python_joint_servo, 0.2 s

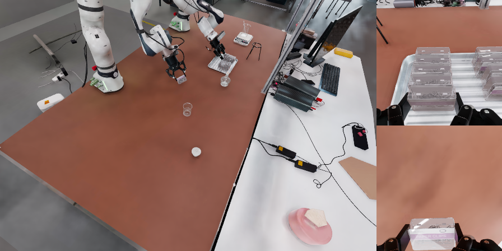R joints 58 10 -21 -147 -102 161 9, 400 -261 67, 58 -3 -82, 66 61 44, 67. L joints -96 69 64 -134 21 210 -91, 563 229 35, 77 -4 -64, -5 -100 0, 67. Camera 860 -1152 860, -22 55 -81, 89 46 7
right.servo_j([1.005, 0.177, -0.368, -2.560, -1.788, 2.818, 0.166])
right.gripper.move(0.067)
left.servo_j([-1.675, 1.208, 1.109, -2.337, 0.372, 3.664, -1.591])
left.gripper.move(0.067)

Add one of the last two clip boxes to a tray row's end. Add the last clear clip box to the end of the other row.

right.servo_j([1.054, 0.279, -0.284, -2.416, -1.748, 2.695, 0.585])
right.gripper.move(0.028)
left.servo_j([-1.674, 1.168, 1.104, -2.356, 0.371, 3.650, -1.565])
left.gripper.move(0.089)
